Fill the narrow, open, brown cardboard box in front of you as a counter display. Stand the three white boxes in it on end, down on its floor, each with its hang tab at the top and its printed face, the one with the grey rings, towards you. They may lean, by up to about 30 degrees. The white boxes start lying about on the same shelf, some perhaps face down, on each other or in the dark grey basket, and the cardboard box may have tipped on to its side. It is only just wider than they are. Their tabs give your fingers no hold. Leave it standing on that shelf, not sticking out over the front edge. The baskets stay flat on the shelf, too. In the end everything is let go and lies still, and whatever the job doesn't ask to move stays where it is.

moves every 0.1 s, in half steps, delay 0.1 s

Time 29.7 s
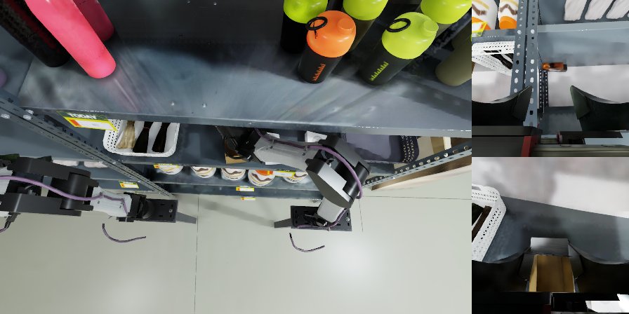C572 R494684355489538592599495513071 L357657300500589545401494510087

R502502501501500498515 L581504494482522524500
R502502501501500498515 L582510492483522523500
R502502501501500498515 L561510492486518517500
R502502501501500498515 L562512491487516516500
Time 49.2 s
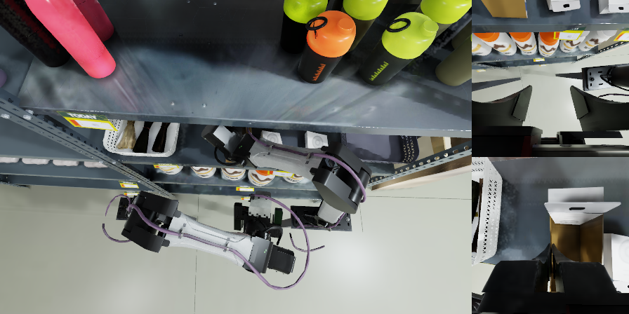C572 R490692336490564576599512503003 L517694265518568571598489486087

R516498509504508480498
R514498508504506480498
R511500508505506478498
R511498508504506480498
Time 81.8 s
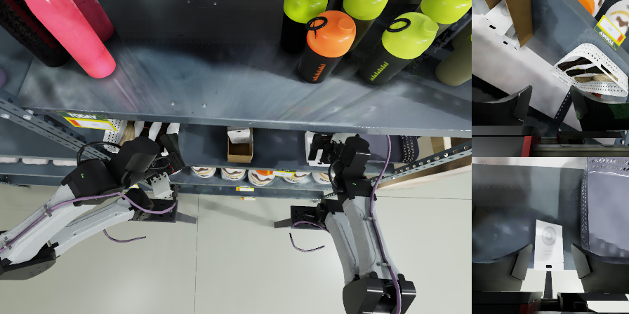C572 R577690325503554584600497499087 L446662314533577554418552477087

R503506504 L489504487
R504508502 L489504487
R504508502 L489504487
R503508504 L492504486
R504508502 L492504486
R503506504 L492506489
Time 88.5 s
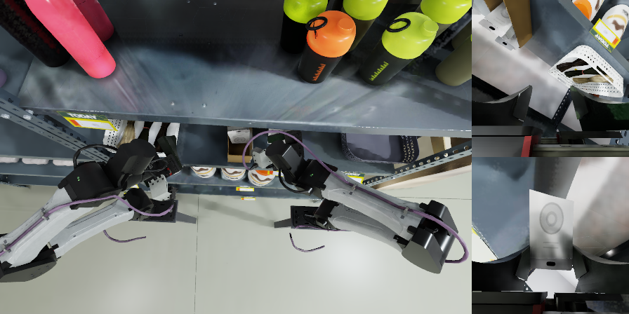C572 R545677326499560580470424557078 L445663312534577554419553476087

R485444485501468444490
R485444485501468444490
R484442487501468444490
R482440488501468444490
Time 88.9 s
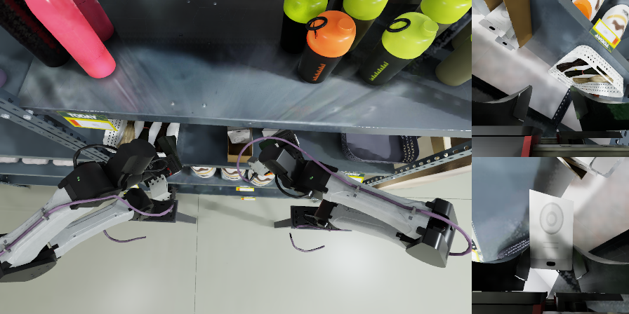C572 R540669324496560580446432549078 L445663312534577554419553476087

R482442488502468442490
R482444488504468443490
R479446489506466444490
R473448490506466444490
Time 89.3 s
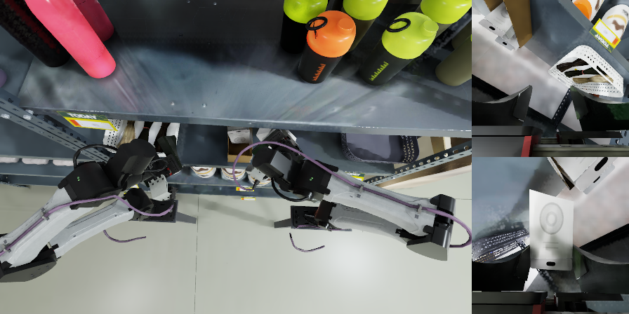C572 R534661322493561579426444537078 L445663312534577554419553476087

R468448492507466445490
R461454492507466445490
R456458492509466446490
R447464494511466447490
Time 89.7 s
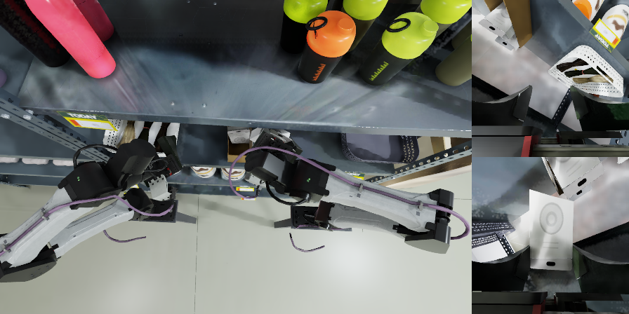C572 R525654320489561578411459520078 L445663312534577554419553476087

R438466496512466449490
R436478501510470457490
R441488504509478466490
R447496505509484475490
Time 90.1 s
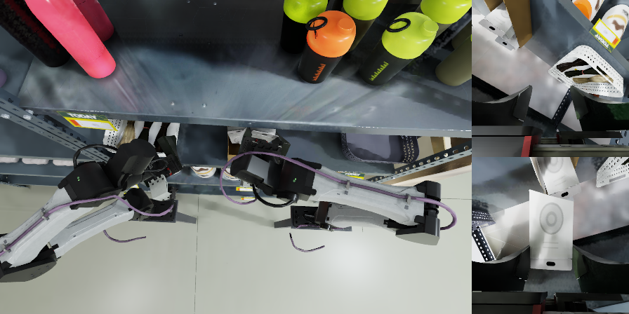C572 R514652320487562578403475504078 L445663312534577554419553476087

R452496504510488482490
R463488505510492490490
R471490507509494491490
R476492507509496491490
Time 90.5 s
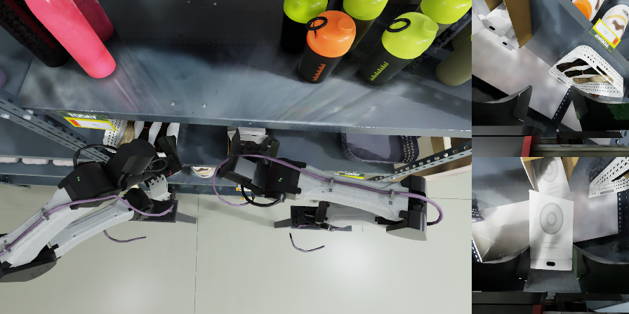C572 R509654320486562577402481498078 L445663312534577554419553476087

R477498508507498490490
R480498507507498490490
R480498507507498492490
R481496506507498492490
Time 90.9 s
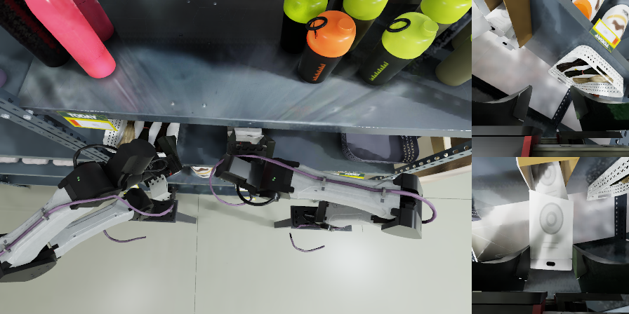C572 R506656320487563577401484497078 L445663312534577554419553476087

R481498506507498492490
R483496507507498492490
R486492504507498495490
R489488503506500497490
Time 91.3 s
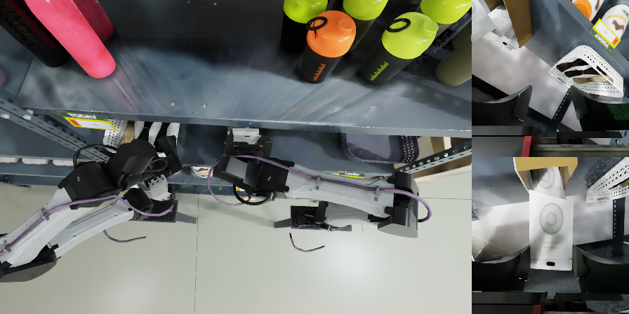C572 R505658321488563577401486496078 L445663312534577554419553476087

R491488504506500497490
R494488503507500495490
R494488503507500495490
R494488503506500494490
R494488503506500494490
R494488503506500494490
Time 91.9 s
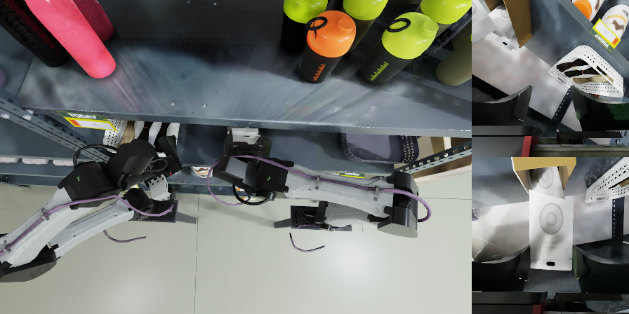C572 R505658321487563577401485496078 L445663312534577554419553476087

R494490503506500494490
R496492503506500494490
R499492502506500494490
R501492503506500494490
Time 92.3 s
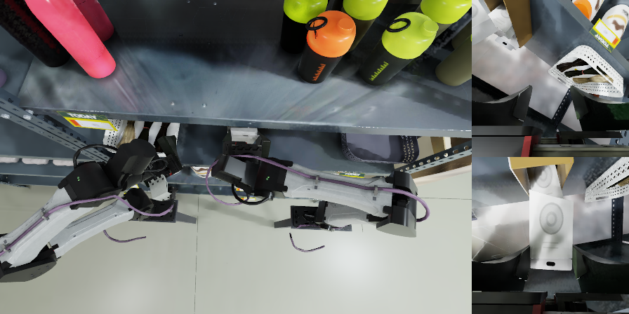C572 R504657321487563577401485495078 L445663312534577554419553476087

R501492503506500494490
R501492503506502494490
R501492503505502496490
R501492503505502496490
R501492503505502496490
R501492503505502496490
R501492503505502496490
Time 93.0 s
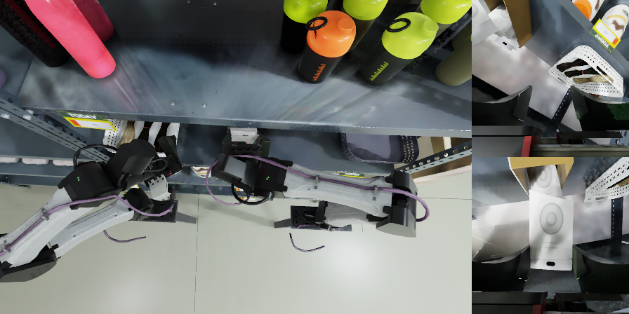C572 R504657321487562577401486495078 L445663312534577554419553476087

R502494501505502496490
R504498500503500495490
R504500500
R506502501
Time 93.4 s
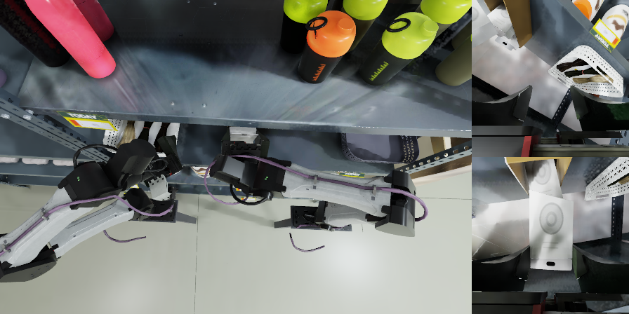C572 R503656321487561578401486495078 L445663312534577554419553476087

R505502498
R507502499
R507508499
R508514498498500495490
R509520496499498493490
R509526496498498492490
R510528494498498492490
R509532496497498489490
R509536496497498489490
R508540498495498488490
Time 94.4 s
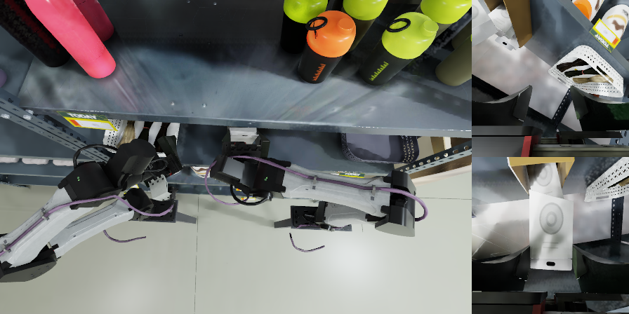C572 R503657321488562578401487495078 L445663312534577554419553476087

R508544498496498486490
R505542498496498486490
R505542498495498488490
R505540498495500488490
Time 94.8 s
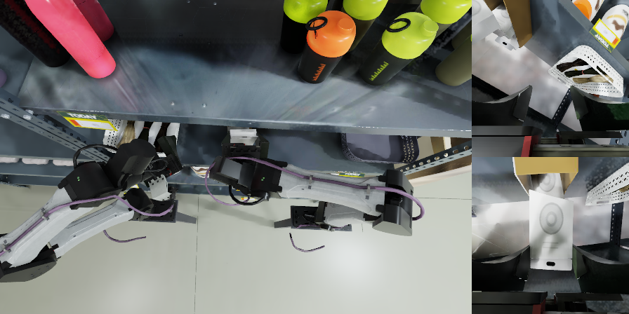C572 R503660321491563577401491495078 L445663312534577554419553476087

R507540499495500488490
R507542499495500488490
R507538499497500489490
R509540500497500489490
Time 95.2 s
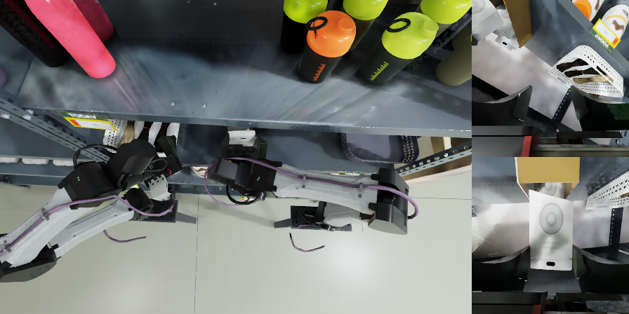C572 R503663321493564577400495495078 L445663312534577554419553476087

R509540500497502489490
R511540501499504490490
R511540501500504491490
R512532502499504493490
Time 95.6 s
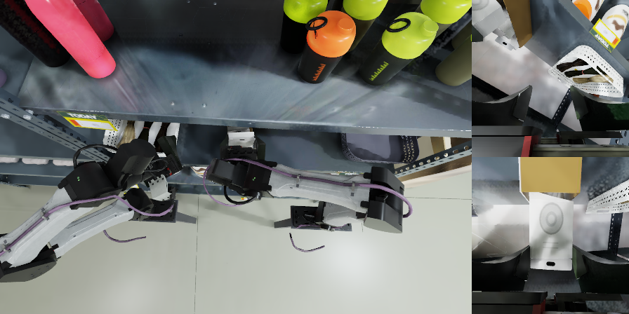C572 R503667321495565576400499495078 L445663312534577554419553476087

R511530501501506494490
R506530501502506496490
R504532500503508499490
R503532499504508502490
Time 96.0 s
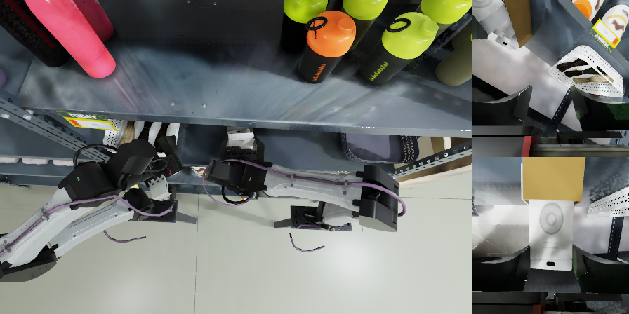C572 R502669322498564576400501496078 L445663312534577554419553476087

R504530500504508502490
R504532500502506501490
R505534498
R505536498
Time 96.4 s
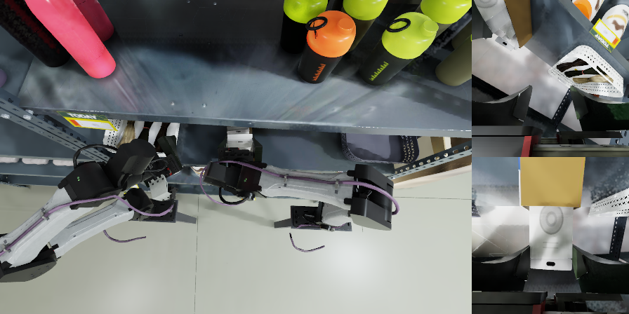C572 R502671322499563578400500499078 L445663312534577554419553476087

R505536496
R505536496501504498490
R506538497
R506538497
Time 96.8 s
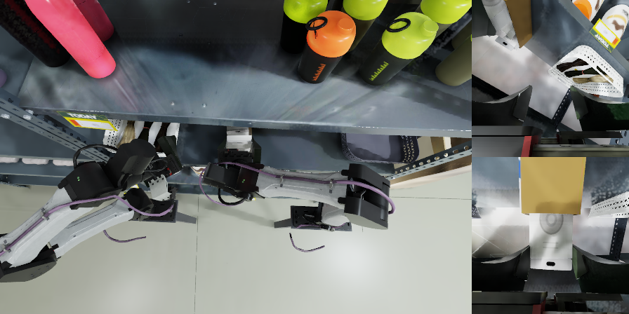C572 R501674322500563578400501499078 L445663312534577554419553476087

R508538498
R508536498
R510538499
R511538497
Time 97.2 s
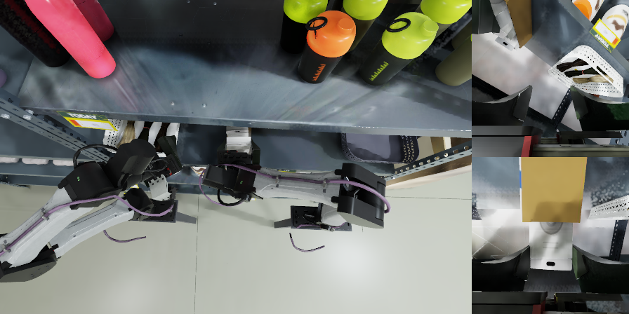C572 R501677322500562578400500499078 L445663312534577554419553476087

R511538497
R511538497497502496490
R511538497
R513540498
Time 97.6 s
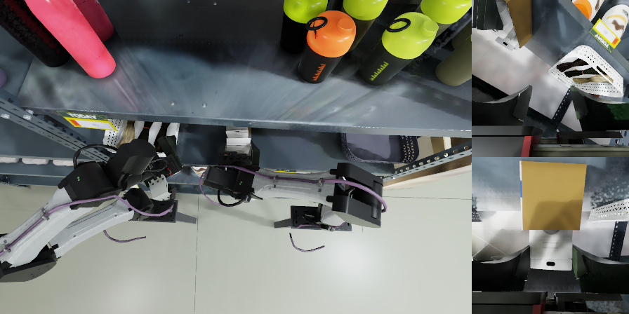C572 R501680322500562578400501500078 L445663312534577554419553476087

R514534496
R514528496
R514524496
R514524496
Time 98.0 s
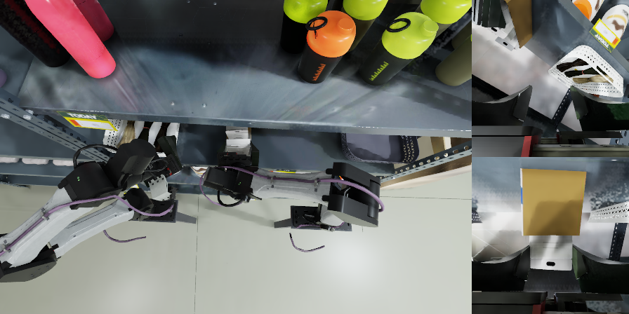C572 R501681322500562578400501500078 L445663312534577554419553476087

R514522496
R514522496
R514522496
R514522496
R514522496
R514520496
R511516497
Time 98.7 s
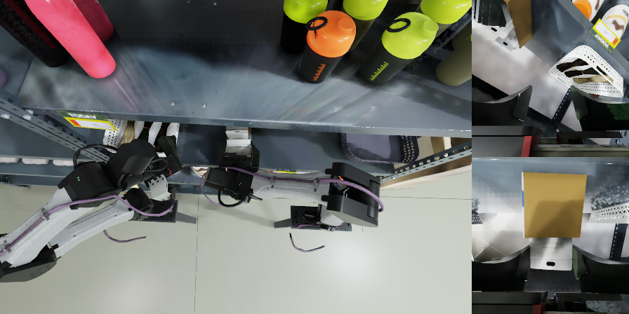C572 R501682322500562578400500500078 L445663312534577554419553476087

R508512498
R508510498
R508510498
R508510498
R510510499
R508510498
R508510498
R508510498
R508510498
R508510498
R508510498
R508508498
R508508498
R508508498
R504504500498500499514
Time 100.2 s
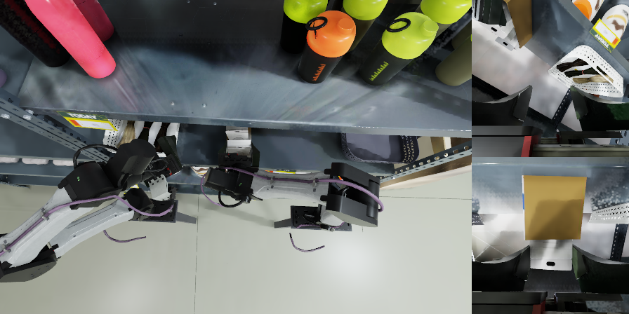C572 R501683322500562578400500500078 L445663312534577554419553476087

R502500501500498500510
R502500501500498500509
R499498502
R496494503
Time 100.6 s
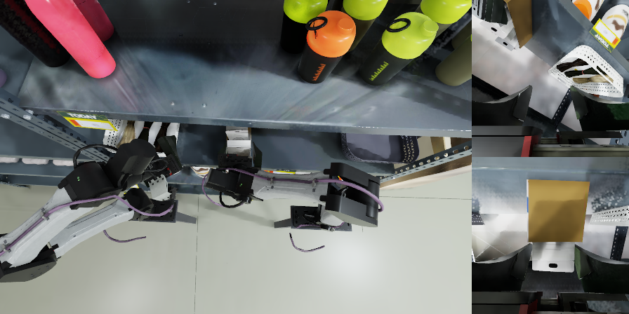C572 R502684322501562578400501500087 L445663312534577554419553476087

R496492503
R494482490500494504500
R494474478502490508500
R492464464502486513500
R492450459502484517500
R490430451503480524500
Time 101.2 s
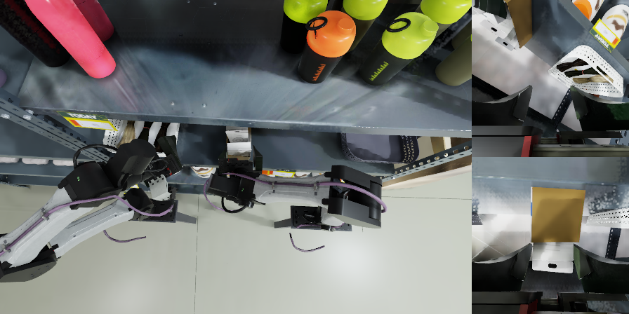C572 R502684317496562578400501495087 L445663312534577554419553476087

R489424444504478527500
R491434445503478524500
R491450454501480519500
R496464466500486513500
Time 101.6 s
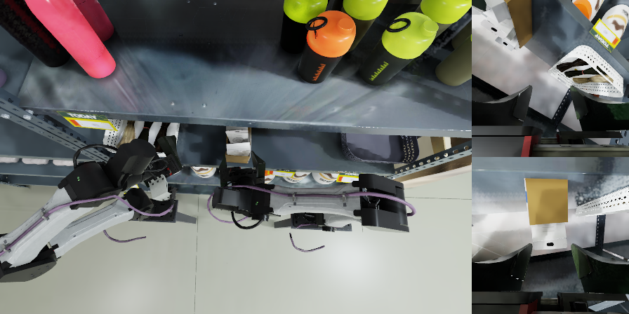C572 R501676308481560578402491484087 L445663312534577554419553476087

R496470473500488512500
R496470477500490512500
R497468480500490512500
R496466482500490512500
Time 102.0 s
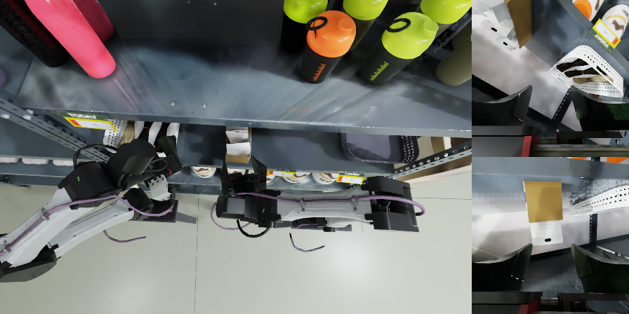C572 R500675304477560577403490479087 L445663312534577554419553476087

R496466482500490512500
R496468482500490512500
R496472486499492511500
R496472491500496509500
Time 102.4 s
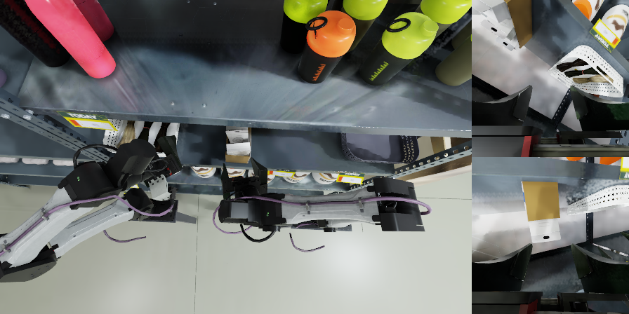C572 R500674302473559576404488475087 L445663312534577554419553476087

R496474495500496509500
R496474495500496509500
R496474498500498509500
R496474498500498509500
R496474498500498509500
R496474498500498509500
R496474498500498509500
R496476498500498509500
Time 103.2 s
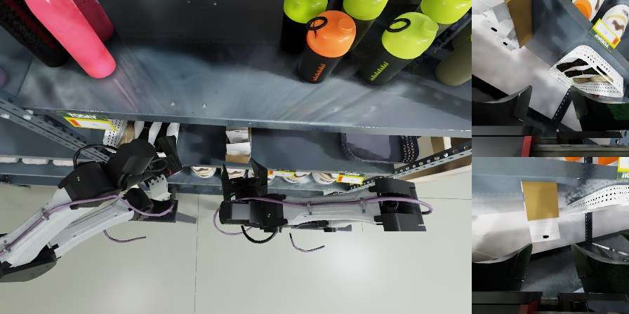C572 R500673302472559576404486475087 L445663312534577554419553476087

R496482498499498506500
R495488497
R495492497
R495492497
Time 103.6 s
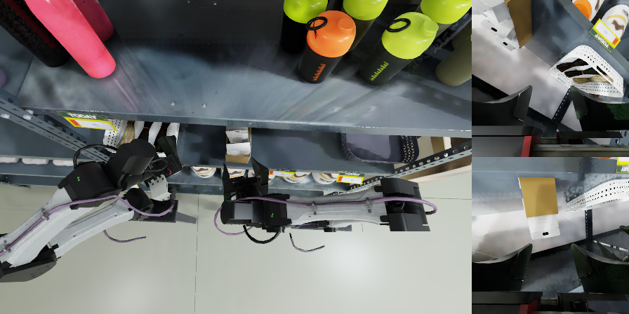C572 R500672301470558576405484475087 L445663312534577554419553476087

R494494499
R496494500
R496494500
R494494499
R494494499
R494494499
R494494499
R494494499
R496494500
R496494500
R496492500
R496492500
R496492500
R496492500
R496494500
R498496499
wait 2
